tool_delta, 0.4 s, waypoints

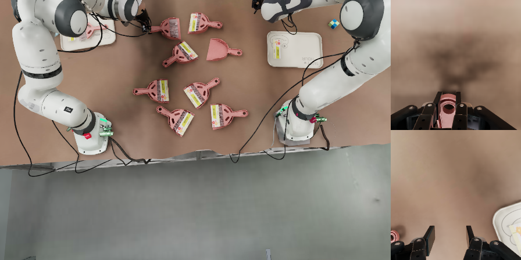R 328 1018 844, -7 97 24, 92 16 -37, 50. L -272 1144 842, 14 99 2, -9 0 100, 24. Camera 1161, -1 98 22, 100 1 0

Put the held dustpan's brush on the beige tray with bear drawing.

R477318556512483542499 L500499501501500500476
